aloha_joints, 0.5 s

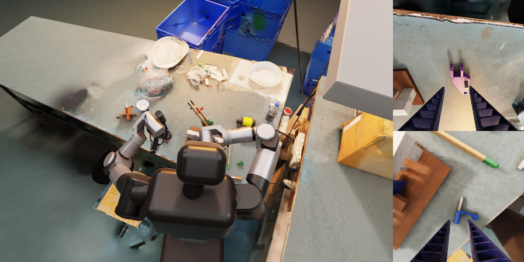R joints -95 -44 84 -118 -82 83 71, 288 -75 66, 10 -17 -98, -90 -44 -2, 31. L joints -39 42 -15 -114 49 108 -120, 405 207 78, 20 -4 -98, 22 98 0, 43. Camera -172 -22 1221, 49 3 -87, 8 -100 1
[-0.675, 0.731, -0.258, -1.991, 0.854, 1.891, -2.098, 0.42, -1.661, -0.764, 1.459, -2.052, -1.433, 1.454, 1.245, 0.30]

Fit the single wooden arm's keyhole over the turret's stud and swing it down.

[-0.675, 0.731, -0.258, -1.991, 0.854, 1.891, -2.098, 0.42, -1.649, -0.936, 1.495, -2.192, -1.364, 1.402, 0.875, 0.31]
